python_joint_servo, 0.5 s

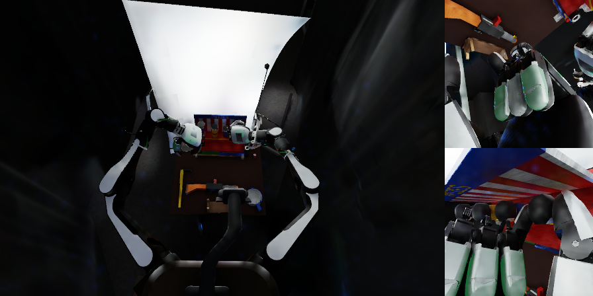R joints -13 -79 109 -96 58 -49, 627 -112 160, 37 3 -93, 8 -100 0, 26, tips 46 97 68, 47 46 72, 21 76 6, 35 74 -11, 48 72 -25. L joints -17 -77 97 141 -84 -58, 440 137 226, -55 13 -83, 17 -95 -26, 38, tips 31 -102 74, 31 -38 76, 20 -73 13, 36 -71 1, 49 -73 -16. Camera -101 -20 1123, 54 0 -84, 0 -100 1
right.servo_j([-0.219, -1.377, 1.898, -1.670, 1.018, -0.855])
right.gripper.move(0.026)
right.move_thumb(0.046, 0.097, 0.068)
right.move_index(0.047, 0.046, 0.072)
right.move_middle(0.021, 0.076, 0.006)
right.move_ring(0.035, 0.074, -0.011)
right.move_little(0.048, 0.072, -0.025)
left.servo_j([-0.299, -1.347, 1.690, 2.465, -1.463, -1.009])
left.gripper.move(0.038)
left.move_thumb(0.031, -0.102, 0.074)
left.move_index(0.031, -0.038, 0.076)
left.move_middle(0.020, -0.073, 0.013)
left.move_ring(0.036, -0.071, 0.001)
left.move_little(0.049, -0.073, -0.016)

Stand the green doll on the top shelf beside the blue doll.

right.servo_j([-0.267, -1.390, 1.916, -1.604, 1.027, -0.923])
right.gripper.move(0.000)
left.gripper.move(0.044)
left.move_thumb(0.031, -0.101, 0.074)
